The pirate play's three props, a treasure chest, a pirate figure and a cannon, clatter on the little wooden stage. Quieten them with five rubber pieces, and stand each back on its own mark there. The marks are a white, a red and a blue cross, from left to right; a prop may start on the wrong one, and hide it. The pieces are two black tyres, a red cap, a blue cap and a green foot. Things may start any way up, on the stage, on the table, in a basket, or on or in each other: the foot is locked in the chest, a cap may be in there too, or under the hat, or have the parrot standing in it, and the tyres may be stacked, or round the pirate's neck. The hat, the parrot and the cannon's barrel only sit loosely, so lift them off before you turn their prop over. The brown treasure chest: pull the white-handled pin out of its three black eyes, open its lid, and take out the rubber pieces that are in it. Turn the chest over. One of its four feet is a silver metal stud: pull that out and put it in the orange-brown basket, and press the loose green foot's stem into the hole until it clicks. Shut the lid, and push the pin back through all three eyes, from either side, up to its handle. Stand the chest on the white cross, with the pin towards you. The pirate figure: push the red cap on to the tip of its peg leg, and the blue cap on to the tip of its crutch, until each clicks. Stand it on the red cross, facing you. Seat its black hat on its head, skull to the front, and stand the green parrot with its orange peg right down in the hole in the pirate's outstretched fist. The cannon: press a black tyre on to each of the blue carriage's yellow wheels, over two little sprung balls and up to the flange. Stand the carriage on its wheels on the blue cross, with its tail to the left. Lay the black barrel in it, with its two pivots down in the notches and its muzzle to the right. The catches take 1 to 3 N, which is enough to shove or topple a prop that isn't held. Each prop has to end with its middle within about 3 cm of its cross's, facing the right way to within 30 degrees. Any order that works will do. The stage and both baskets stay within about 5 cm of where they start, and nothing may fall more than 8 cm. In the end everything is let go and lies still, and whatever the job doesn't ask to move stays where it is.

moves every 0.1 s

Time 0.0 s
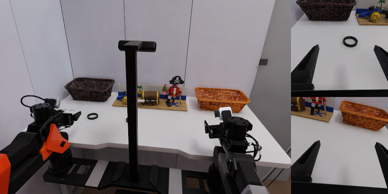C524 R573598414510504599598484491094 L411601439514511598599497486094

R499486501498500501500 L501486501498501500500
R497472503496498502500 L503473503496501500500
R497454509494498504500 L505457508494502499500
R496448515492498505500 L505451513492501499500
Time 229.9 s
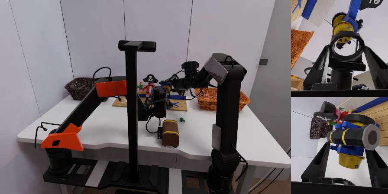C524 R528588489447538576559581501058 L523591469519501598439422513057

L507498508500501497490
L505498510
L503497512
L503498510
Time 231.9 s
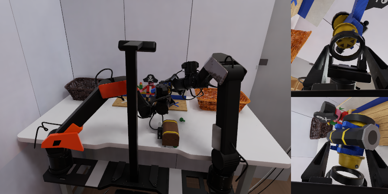C524 R528588489447538576559581501058 L526591476520501598437424514057

L499500507497497501490
L500500508497498501490
L500498507
L500498507
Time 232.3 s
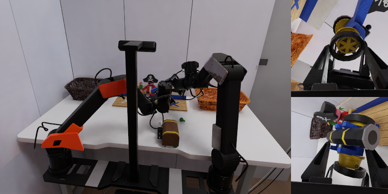C524 R528588489447538576559581501058 L526592479518505598437423515057

L500498507
L501499507
L501500507
L501501509
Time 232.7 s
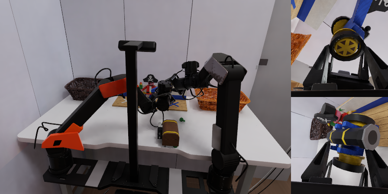C524 R529588490448537577559581501058 L526591482518504598437424515057

L501502509
L501501505
L500501505
L501501506
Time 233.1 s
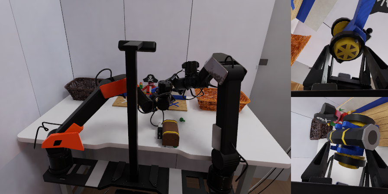C524 R529588490448537577559581501058 L527591484518504598437424515057

L500501505
L498500504
L498500504
L498501504
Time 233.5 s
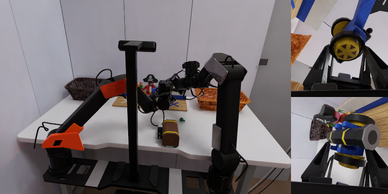C524 R529588490448537577559580501058 L527591484519504598437424515057

L498501504
L497500504
L497501504
L498501503
L498501503
L498501503
L498501503
L498501502
L498501502
L499501502
L499500502
L499501502
L499501502
L499500502
L499500502
L499500502
L499500502
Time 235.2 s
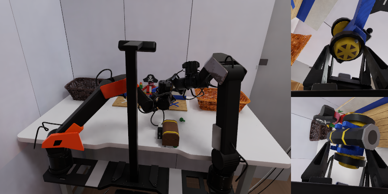C524 R529588490449537577559580501058 L527591484519504598437424516057

L499500502500499500514
L499500502500499500513
L499500501500499500511
R503498502 L504500493
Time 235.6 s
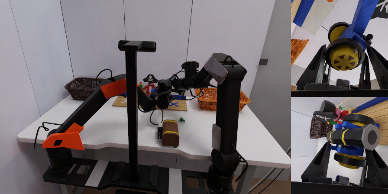C524 R528589489447538576559581501058 L525592487516504599437424514069

R504499502 L505499492
R503498502 L504499494
R502498502 L502499496
R501498501
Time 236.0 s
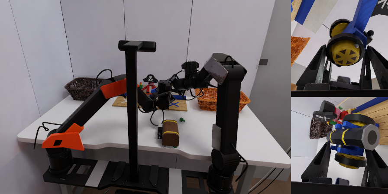C524 R528589489447538576559581501058 L526591486517504598437424514069

R501498501
hold
hold
L499499490
L498499480500501500500
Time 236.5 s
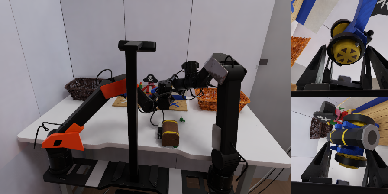C524 R528589489447538576559581501058 L526592483517505598437423514069

L498498472
L496496473
R511500502501503502490 L497496484
R522500503501506503490 L498497495
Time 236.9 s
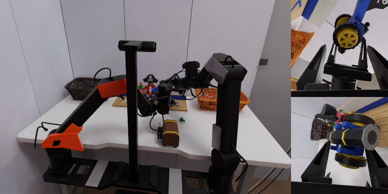C524 R530588490449536578558581501058 L526592474519505598438423516069

R532509503501508502490 L498498500
R534516503502508501490 L498498501
R530519502501507501490 L499498501
R524526508501504499490 L499498502
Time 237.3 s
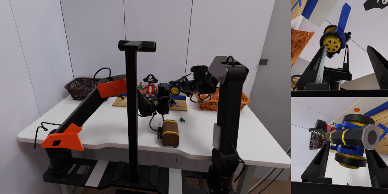C524 R543590492456531584557582500058 L526591474519505598438423516069

R520532515501502498490 L499499501
R518533517500502497490
R508533519497499498490
R499529520495497500490
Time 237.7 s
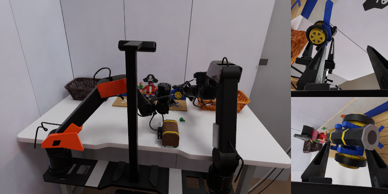C524 R548599498457531585559581500058 L526591475519505598437424515069

R496521522497497501490
R497518519497497501490
R498515512497498500490
R500515506
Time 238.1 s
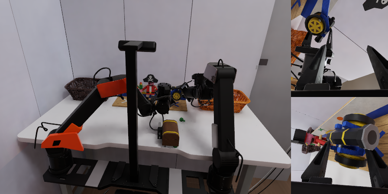C524 R547603504454532583558582501058 L526591475519504598437424515069

R500515502
R500515501
R499517500
R499516500
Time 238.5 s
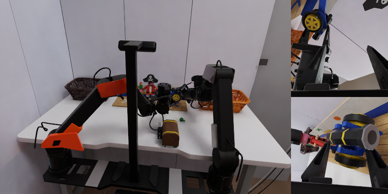C524 R547606505454531583558582501058 L526591475519504598437424515069

R499516500
R500515500
R500512499
R500509498
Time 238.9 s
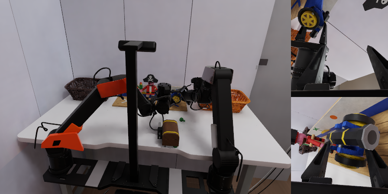C524 R547609505454532583558582501058 L526591475519504598437424515069

R500507498
R499506499
R499506499
R500506499
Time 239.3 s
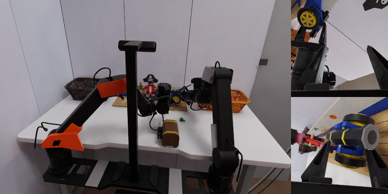C524 R547609505454532583558582500058 L526591475519504598437424515069

R500505499
R500503499
hold
hold
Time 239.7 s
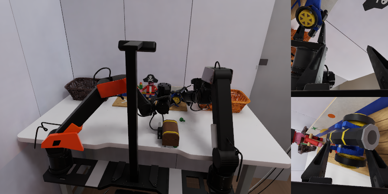C524 R547610505454533583558581500058 L526591475519504598437424515069

hold
R500507501499500501490
R500512503
R500517504498499502490
R500517503
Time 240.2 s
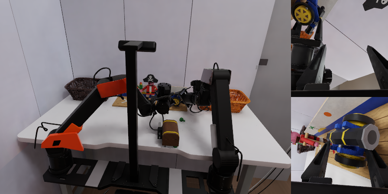C524 R546614506453533582557582500058 L526591475519504598437424515069

R501513503
R501509501
R501507500499500501518
R501506499499500500518
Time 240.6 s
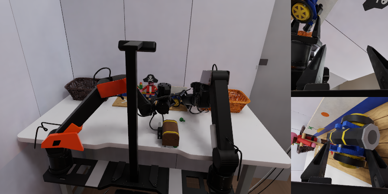C524 R546615507453531583557582501066 L526591475519504598437424515069

R501505499498501500516
R501506499
R501506499
R500506498
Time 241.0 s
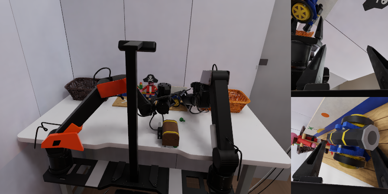C524 R546616507453531583557582501075 L526591475519504598437424515069

R500505499
R504501493
R508498488
R509496486
